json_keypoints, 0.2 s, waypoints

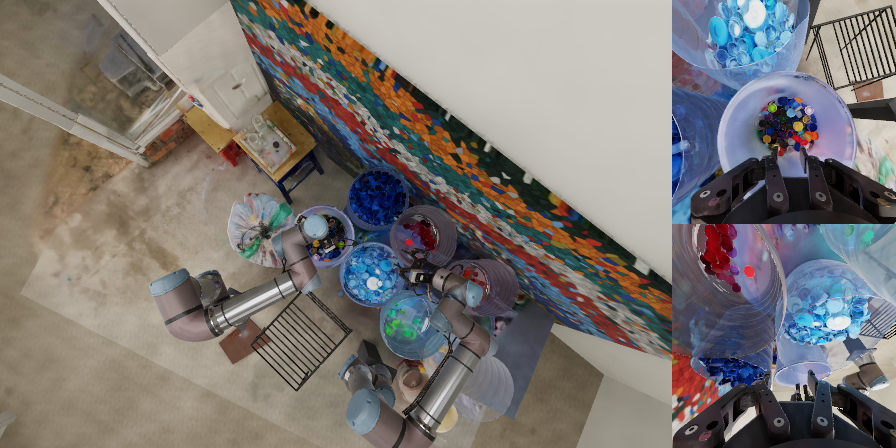R 561 -183 356, 6 73 -68, -100 10 1, 59. L 519 150 283, 0 0 -100, -83 56 0, 37. Camera 476 56 1569, 8 4 -100, 43 -90 0
{"right": {"points": [553.0, -271.5, 437.1, 599.9, -187.4, 355.3, 521.4, -179.6, 356.4]}, "left": {"points": [519.5, 150.2, 403.0, 495.7, 165.5, 283.0, 542.7, 134.1, 283.0]}}

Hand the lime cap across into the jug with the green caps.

{"right": {"points": [553.8, -263.2, 435.9, 598.7, -177.1, 355.3, 520.6, -171.2, 356.2]}, "left": {"points": [515.7, 141.8, 380.0, 490.1, 154.0, 260.0, 540.8, 128.8, 260.0]}}
